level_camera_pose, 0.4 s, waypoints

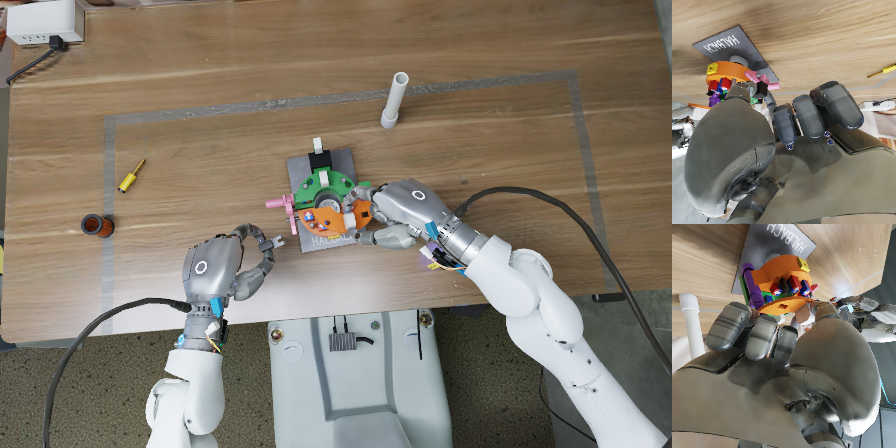R 25 723 120, -64 76 -10, 18 2 -98, 24, tips -54 -144 235, -53 -176 234, -27 -142 136, -6 -143 132, 16 -145 128. L -123 750 80, 43 86 29, -50 -5 87, 12, tips -44 158 223, -44 178 224, -21 153 128, -1 156 123, 20 157 118. Camera 888, 0 99 16, 100 0 0
R506681280436576490518502402024t500500500i500500500m500500500r500500500l500500500 L469687270543586529450495587012t500500500i500500500m500500500r500500500l500500500

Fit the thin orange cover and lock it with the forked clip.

R502681280435575489519503402011 L469687270543586529450495587000
